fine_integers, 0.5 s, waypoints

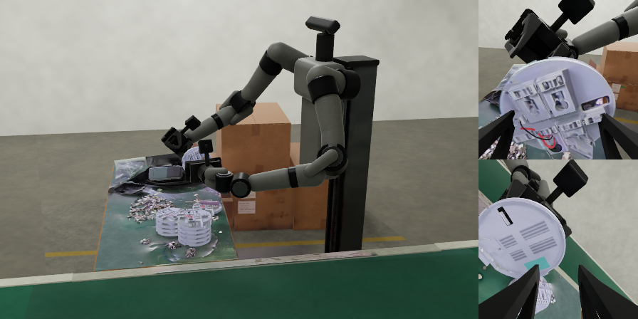R 474 -74 224, 0 100 -1, 71 1 70, 34. L 442 -3 193, 0 -100 -1, -100 0 0, 75. Camera 920 1698 850, -32 -88 -34, -94 35 0
47435,-7356,22358,-7387,-17651,-17496,3426,44169,-308,19298,12125,-12211,12049,7494

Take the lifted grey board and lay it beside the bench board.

47727,-3294,22869,-7378,-17655,-17521,3566,44189,-257,19290,12123,-12217,12070,3452
